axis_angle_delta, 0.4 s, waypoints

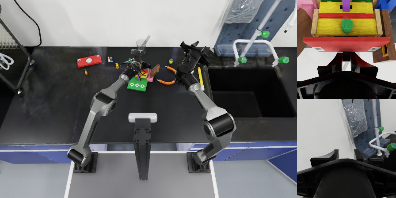R 461 -282 402, 86 -50 -13, -51 -80 -31, 34. L 606 18 117, 76 -15 -63, 19 98 0, 16. Camera -199 -12 1038, 50 -2 -87, -1 -100 2

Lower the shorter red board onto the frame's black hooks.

right position: 0.0 0.0 0.0; rotation: -0.81 0.58 0.10 0.1; gripper: 3.5
left position: 0.0 0.1 -2.0; rotation: 0.50 0.86 -0.07 1.4; gripper: 0.0
